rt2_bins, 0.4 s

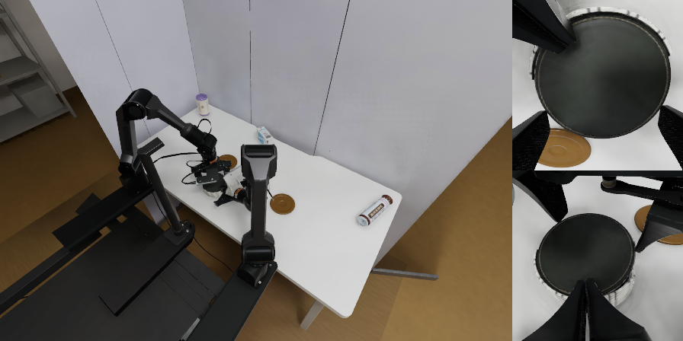R 185 11 48, 13 86 -49, 99 -15 0, 0. L 211 86 57, 13 15 -98, -75 66 0, 95. Camera -265 -489 890, 54 39 -74, 59 -81 0

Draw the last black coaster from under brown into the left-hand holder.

0 128 128 128 128 128 128 255 128 128 128 128 126 128 0
